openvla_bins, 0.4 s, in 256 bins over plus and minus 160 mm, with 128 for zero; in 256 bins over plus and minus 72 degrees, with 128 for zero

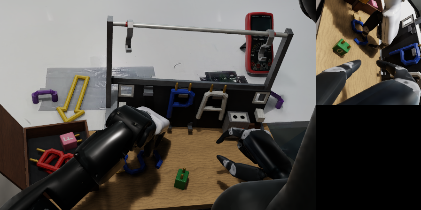R 125 91 788, -84 5 55, -2 -100 5, 24, tips -6 89 168, -6 137 177, -16 96 119, -34 97 119, -51 98 109. L -10 105 904, -11 71 69, 40 -61 69, 23, tips -14 95 169, -15 144 176, 1 103 122, 22 107 121, 38 110 118. Camera 719, 10 -71 -70

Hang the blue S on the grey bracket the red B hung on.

128 128 128 128 128 128 77 128 128 128 128 128 128 128 128 128 128 128 128 128 128 128 127 132 132 128 128 128 77 128 128 128 128 128 128 128 128 128 128 128 128 128 128 128
